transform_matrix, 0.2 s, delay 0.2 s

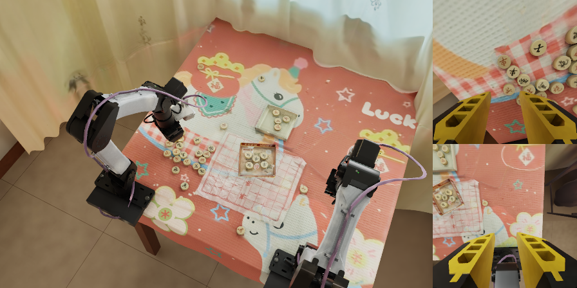R 190 -312 226, 33 0 -94, -1 -100 0, 34. L 240 270 58, 15 -2 -99, -43 -90 -5, 44. Camera -367 -210 1223, 46 23 -85, 44 -90 0
right matrix: 0.945 -0.007 0.328 0.190 -0.005 -1.000 -0.005 -0.312 0.328 0.003 -0.945 0.226; gripper: 0.034
left matrix: 0.889 -0.433 0.150 0.240 -0.436 -0.900 -0.019 0.270 0.143 -0.048 -0.988 0.058; gripper: 0.044

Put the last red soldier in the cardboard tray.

right matrix: 0.945 -0.007 0.327 0.190 -0.006 -1.000 -0.005 -0.312 0.327 0.003 -0.945 0.226
left matrix: 0.886 -0.463 -0.006 0.226 -0.463 -0.886 0.015 0.274 -0.012 -0.010 -1.000 0.021
